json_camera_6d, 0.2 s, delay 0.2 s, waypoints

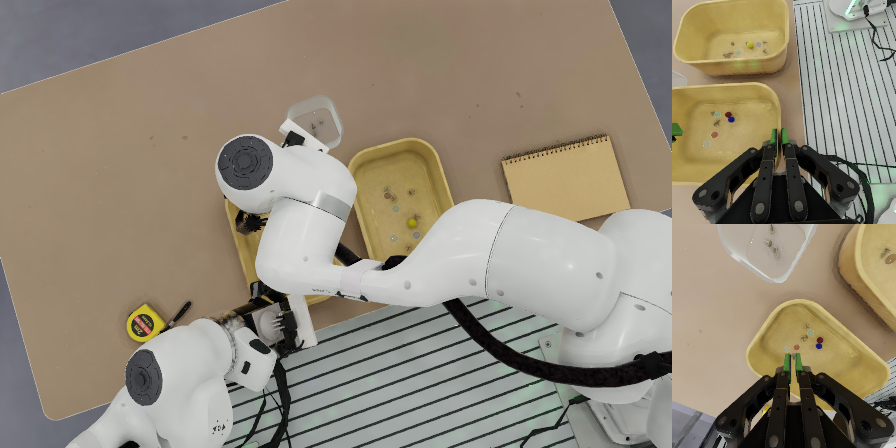R -107 -27 1182, 0 14 99, 87 48 -7, 7. L -67 140 1180, 53 -16 84, 30 95 0, 5. Camera 1251, 0 -13 -99
{"right": {"position": [-0.107, -0.027, 1.182], "rotation": [0.486, -0.866, 0.118, 0.874, 0.481, -0.069], "gripper": 0.007}, "left": {"position": [-0.067, 0.140, 1.180], "rotation": [0.797, -0.249, -0.550, 0.297, 0.955, -0.002], "gripper": 0.005}}

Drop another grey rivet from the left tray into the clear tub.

{"right": {"position": [-0.062, -0.129, 1.178], "rotation": [0.483, -0.867, 0.123, 0.875, 0.478, -0.074], "gripper": 0.000}, "left": {"position": [-0.067, 0.140, 1.180], "rotation": [0.798, -0.253, -0.547, 0.298, 0.955, -0.006], "gripper": 0.000}}
